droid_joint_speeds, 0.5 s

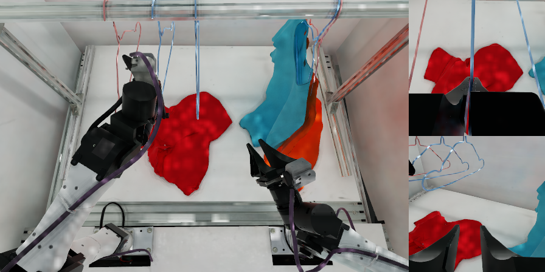R joints 61 44 33 25 36 -9, 234 -102 346, 90 39 21, 40 -92 -1, 28. L joints -31 81 92 -40 -23 -17, 369 149 358, 89 -7 -45, -5 -100 7, 4. Camera 58 37 900, 35 -2 -94, -1 -100 1

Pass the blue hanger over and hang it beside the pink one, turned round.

[0.00, 0.00, 0.00, 0.00, 0.00, 0.00, 0.70, 0.00, 0.00, -0.01, 0.01, 0.00, 0.00, 1.00]
